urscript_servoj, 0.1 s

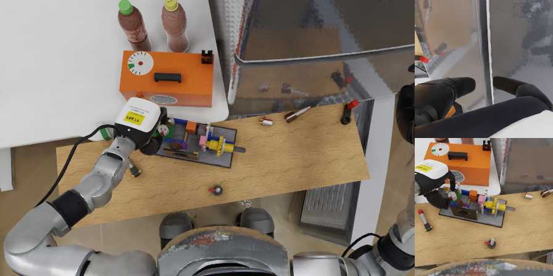R joints 11 -45 -57 -31 -37 -10 34, 320 -350 361, 77 -3 -63, 63 -1 77, 24, tips -19 102 187, -19 140 195, -18 100 111, -38 101 108, -57 106 101. L joints -34 77 -71 -20 8 21 6, 322 134 68, 2 -35 -94, 96 -25 11, 32, tips 10 98 191, 12 146 196, 12 102 112, 31 108 109, 49 113 101. Camera 117 22 891, 21 -1 -98, -5 -100 0
servoj([0.1938, -0.7879, -0.9940, -0.5334, -0.6455, -0.1666, 0.5893]) # right
rq_move(196) # right
set_thumb([-0.019, 0.102, 0.187]) # right
set_index([-0.019, 0.140, 0.195]) # right
set_middle([-0.018, 0.100, 0.111]) # right
set_ring([-0.038, 0.101, 0.108]) # right
set_little([-0.057, 0.106, 0.101]) # right
servoj([-0.6003, 1.3397, -1.2387, -0.3495, 0.1475, 0.3590, 0.1126]) # left
rq_move(175) # left
set_thumb([0.010, 0.098, 0.191]) # left
set_index([0.012, 0.146, 0.196]) # left
set_middle([0.012, 0.102, 0.112]) # left
set_ring([0.031, 0.108, 0.109]) # left
set_little([0.049, 0.113, 0.101]) # left

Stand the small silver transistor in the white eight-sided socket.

servoj([0.1784, -0.7550, -0.9072, -0.6736, -0.6591, 0.0343, 0.7289]) # right
rq_move(187) # right
set_thumb([-0.019, 0.103, 0.187]) # right
set_index([-0.019, 0.139, 0.195]) # right
set_ring([-0.038, 0.101, 0.107]) # right
servoj([-0.6200, 1.3862, -1.2120, -0.3941, 0.1114, 0.3582, 0.0867]) # left
rq_move(157) # left
set_thumb([0.010, 0.099, 0.190]) # left
